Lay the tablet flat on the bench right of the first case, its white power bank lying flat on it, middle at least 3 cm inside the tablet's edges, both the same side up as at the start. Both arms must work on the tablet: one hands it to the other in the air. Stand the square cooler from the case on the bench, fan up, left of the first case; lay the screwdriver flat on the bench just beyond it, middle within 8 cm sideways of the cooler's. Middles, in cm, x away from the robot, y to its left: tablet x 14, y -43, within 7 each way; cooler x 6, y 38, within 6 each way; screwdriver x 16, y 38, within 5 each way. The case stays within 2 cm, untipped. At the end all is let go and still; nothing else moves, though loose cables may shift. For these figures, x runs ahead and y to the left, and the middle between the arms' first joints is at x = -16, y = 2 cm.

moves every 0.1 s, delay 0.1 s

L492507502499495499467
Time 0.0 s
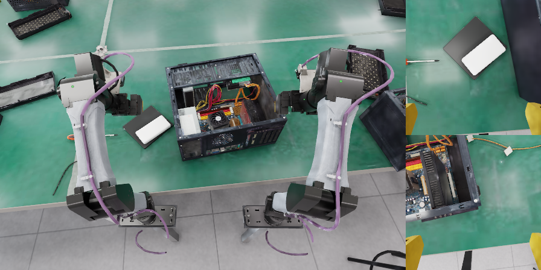C559 R569646361499589546600501500093 L430646362498588547600501503093

L484514503498490497467
L474523506496483495484
L468526509496478494500
L476519510497483495500
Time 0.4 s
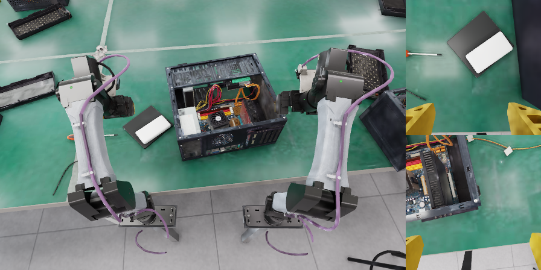C559 R569646361499589546600501500093 L425650362496590543599499513061

L475519510497482496500
L472521509498479495500
L467527509496475494500
L464530509495473494500
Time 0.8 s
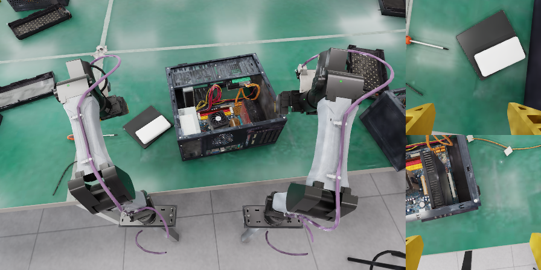C559 R569646361499589546600501500093 L417657364494592538595494531061

L464528510495473494500
L464528508495472495500
L464528507495472495500
L465528507494471495500
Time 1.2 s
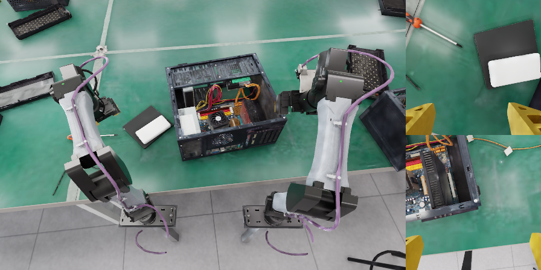C559 R569646361499589546600501500093 L406667367492595530583490555061

L464528507494471495500
L464526507494471495500
L463522508495471496500
L462519509496471497500
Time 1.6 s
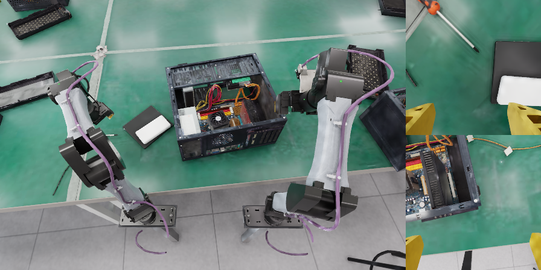C559 R569646361499589546600501500093 L397678368493598519564490576061

L462520508495471497500
L462522507495471496500
L462523506494471496500
L463524505493472495500
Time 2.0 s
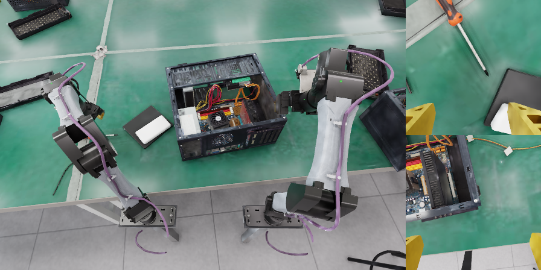C559 R569646361499589546600501500093 L385687371494599513541491591061

L464525504492472495500
L466526501491472494500
L480519494491479495500
L481516491491482495500
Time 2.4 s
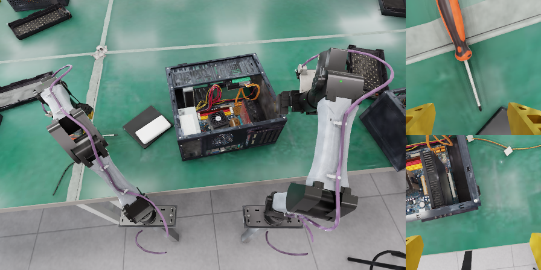C559 R569646361499589546600501500093 L372695376496599509516491598061

L481513491491485495500
L477514494492486495500
L481516490491488494500
L488514487491492494500
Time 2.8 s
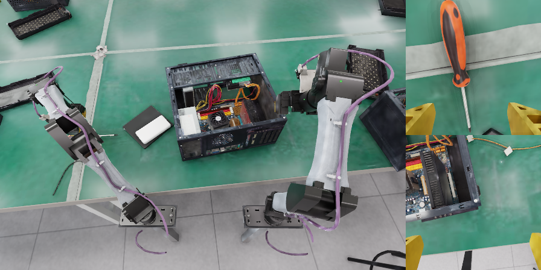C559 R569646361499589546600501500093 L364700378496600508502492600061

L492508488491495495500
L495505488492497495500
L496505488492498496500
L499507485492498495500
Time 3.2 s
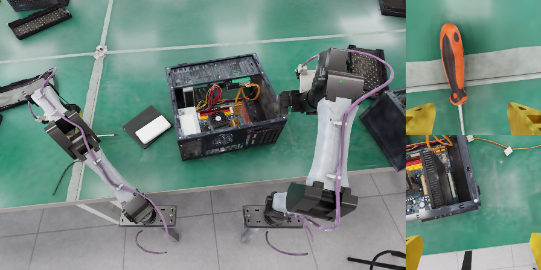C559 R569646361499589546600501500093 L358701380497600507497493600061

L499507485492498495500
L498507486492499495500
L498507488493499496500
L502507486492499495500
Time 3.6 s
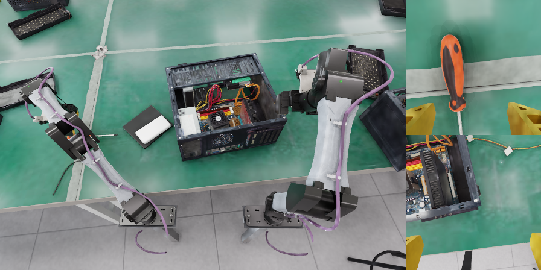C559 R569646361499589546600501500093 L355702380497600507496493600061

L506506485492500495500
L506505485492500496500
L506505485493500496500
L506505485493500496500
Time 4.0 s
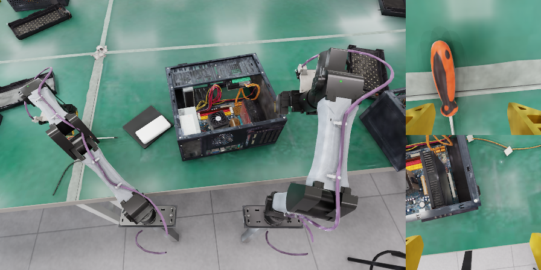C559 R569646361499589546600501500093 L354703380498600506496494600061

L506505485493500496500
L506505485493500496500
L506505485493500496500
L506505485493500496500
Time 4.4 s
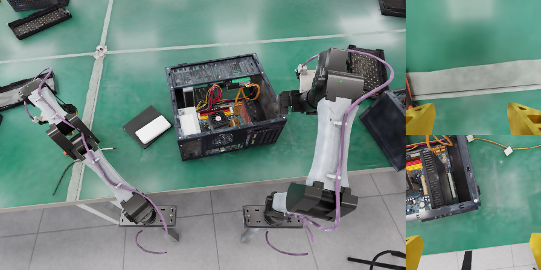C559 R569646361499589546600501500093 L355703380498600506496494600061

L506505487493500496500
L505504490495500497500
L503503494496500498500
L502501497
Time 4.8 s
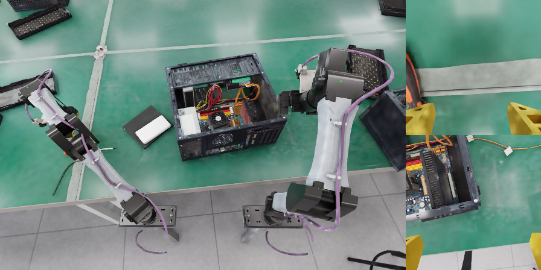C559 R569646361499589546600501500093 L356703377501600501495499600061

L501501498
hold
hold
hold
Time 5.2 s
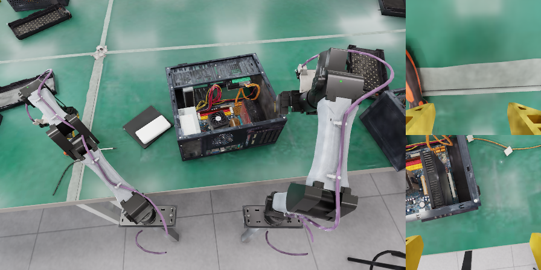C559 R569646361499589546600501500093 L356704377501600500495500600061

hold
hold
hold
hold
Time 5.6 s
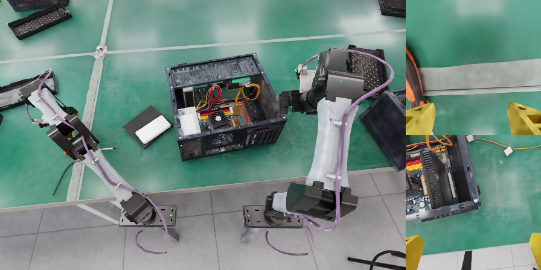C559 R569646361499589546600501500093 L356704376501600500495500600061

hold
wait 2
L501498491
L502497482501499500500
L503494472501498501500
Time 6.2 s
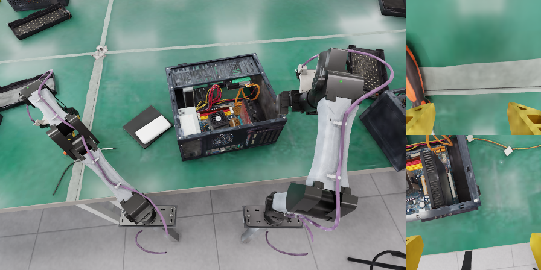C559 R569646361499589546600501500093 L358706374505600496495504600061

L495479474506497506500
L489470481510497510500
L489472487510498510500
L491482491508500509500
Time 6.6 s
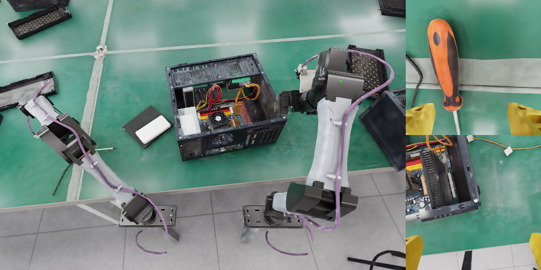C559 R569646361499589546600501500093 L360706363508599494490507599061

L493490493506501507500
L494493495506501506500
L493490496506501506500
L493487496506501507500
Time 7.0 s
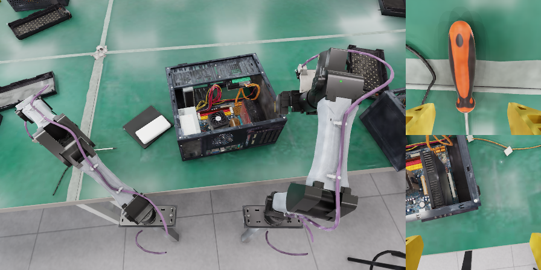C559 R569646361499589546600501500093 L360707359508600494489506599061

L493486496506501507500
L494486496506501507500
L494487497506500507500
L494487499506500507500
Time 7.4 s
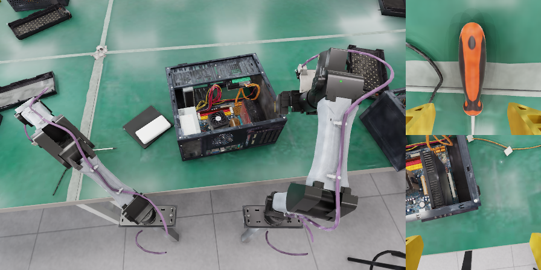C559 R569646361499589546600501500093 L361708356507600495489506599061

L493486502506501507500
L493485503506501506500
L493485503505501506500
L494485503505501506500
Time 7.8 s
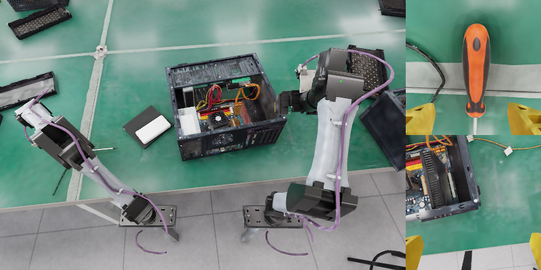C559 R569646361499589546600501500093 L360708356507600495489505599061

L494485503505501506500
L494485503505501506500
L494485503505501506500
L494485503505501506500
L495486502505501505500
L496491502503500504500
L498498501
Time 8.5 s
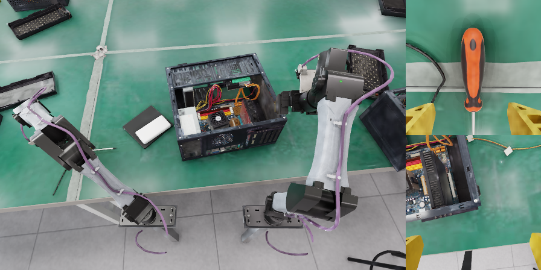C559 R569646361499589546600501500093 L359704356502600499490501599061

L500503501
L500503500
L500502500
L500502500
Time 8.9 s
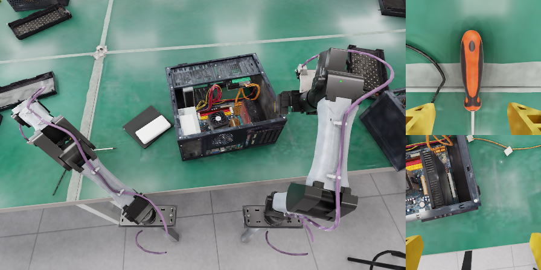C559 R569646361499589546600501500093 L359704356501600500490500599061

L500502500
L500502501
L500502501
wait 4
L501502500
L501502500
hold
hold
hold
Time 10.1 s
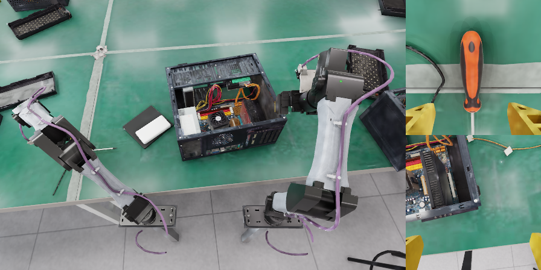C559 R569646361499589546600501500093 L359704356501600500490500599061

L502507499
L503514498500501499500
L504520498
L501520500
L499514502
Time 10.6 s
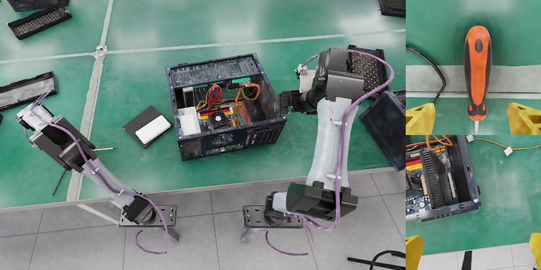C559 R569646361499589546600501500093 L361709355503600498490502599061

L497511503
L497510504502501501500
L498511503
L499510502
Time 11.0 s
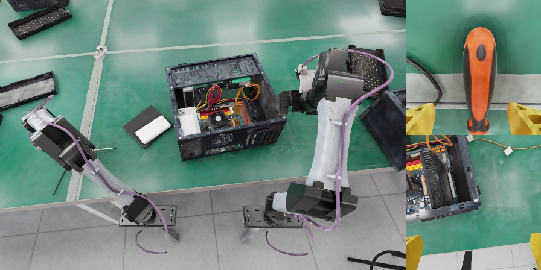C559 R569646361499589546600501500093 L361713355502600499490501599061

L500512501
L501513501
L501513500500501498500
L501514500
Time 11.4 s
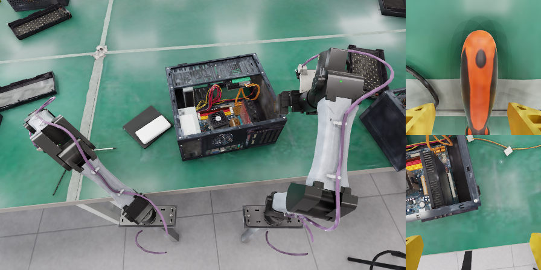C559 R569646361499589546600501500093 L360715355501600499490501599061

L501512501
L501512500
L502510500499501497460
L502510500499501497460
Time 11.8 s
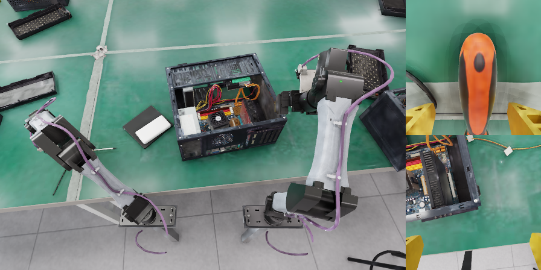C559 R569646361499589546600501500093 L360716355501600500490500599040

L502510500499501497460
L503510498498501497475
L503510498498501497476
L503510498498501497476
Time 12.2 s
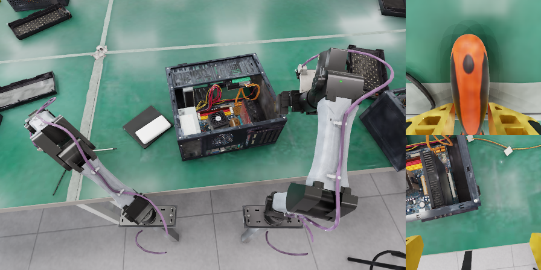C559 R569646361499589546600501500093 L360716356500600500490500599025

L503510498498501497490
L503510498498501497490
L503510498498501497490
L503510498498501497490
L503510498498501497490
L503509498498501497490
L503509498498501497490
L503509498498501497490
L503509498498501497490
L503509498498500497490
L503509498498500497490
L503509498499500497490
L502496499
L501484499499500498490
L498468504499496499490
L494452508500492500490
L490458515501484501490
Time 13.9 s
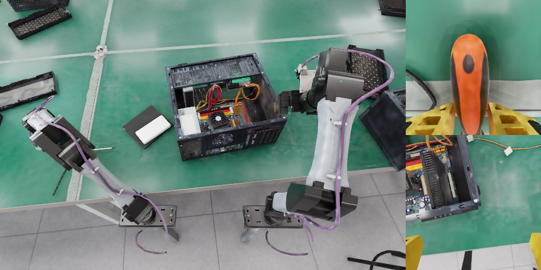C559 R569646361499589546600501500093 L359713357501600500490500600025

L491474516500476499490
L496492515498471496490
L497499517497469494490
L498502518497470496490
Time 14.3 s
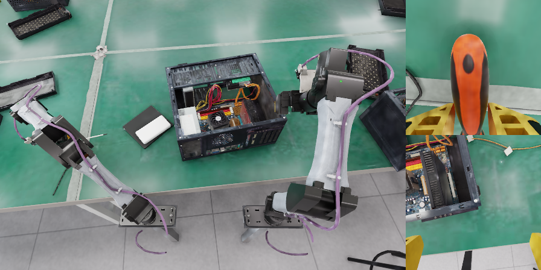C559 R569646361499589546600501500093 L351707364499600502468498595025

L498502517499473497490
L503500509498479497490
L505503503498485498490
L506504500499491498490
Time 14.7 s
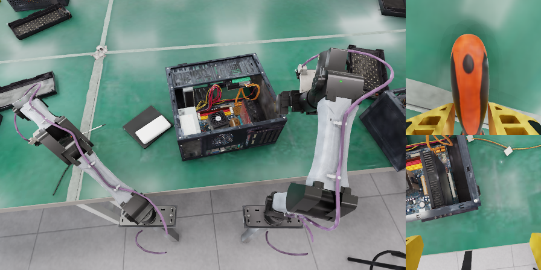C559 R569646361499589546600501500093 L349710368500600501451499587025

L507505500499494499490
L505506501500496500490
L502504504501496501490
L499499506502497503490
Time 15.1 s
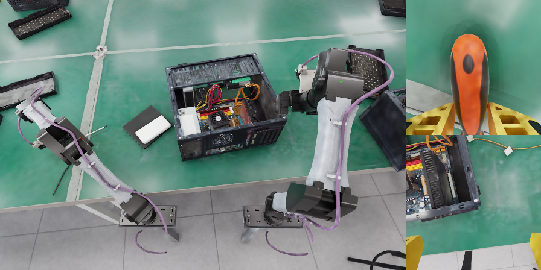C559 R569646361499589546600501500093 L351714366504600498448504585025

L498498507503497503490
L500500505502497502490
L500501505502497502490
L500500505502497502490
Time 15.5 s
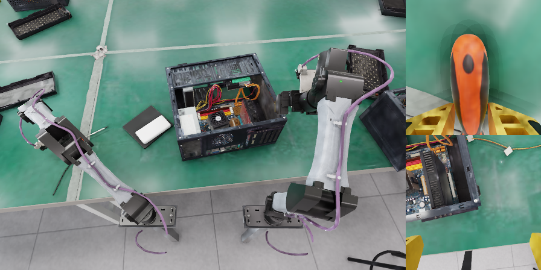C559 R569646361499589546600501500093 L351716367503600498448503585025

L500499505502497502490
L500499505502497502524
L500499505502497502524
L500499505502497502519
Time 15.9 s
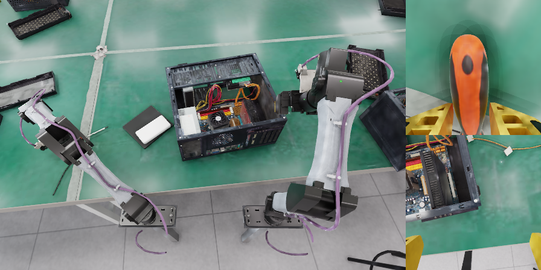C559 R569646361499589546600501500093 L351717367503600498448503585038

L499494506502497502500
L500493505502497502500
L500493505502497502500
L500493505502498502500
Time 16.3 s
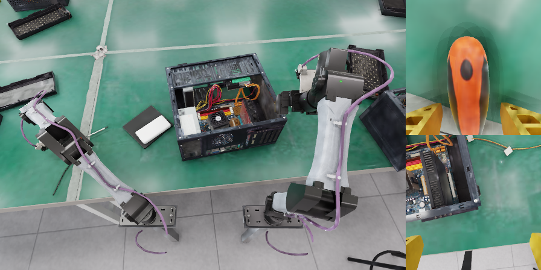C559 R569646361499589546600501500093 L351718367503600498448503585048

L500493505502498502500
L501493504502498501500
L501493504502498501500
L501493504502498501500
L501493504502498501500
L501493504502498501500
L501493504502498501500
L501493504501498501500
